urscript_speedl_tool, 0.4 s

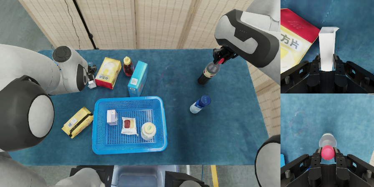R 372 599 398, -1 100 -1, 99 1 11, 28. L -302 777 426, -4 96 27, -95 5 -32, 28. Camera 843, 0 93 36, 100 0 0

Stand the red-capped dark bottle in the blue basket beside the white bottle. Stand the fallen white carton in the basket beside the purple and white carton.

speedl(in_tool([-0.089, -0.182, -0.117, 0.00, 0.01, 0.00]), a=5) # right
rq_move(254) # right
speedl(in_tool([0.029, 0.053, -0.085, -0.02, 0.74, 0.05]), a=5) # left
rq_move(255) # left
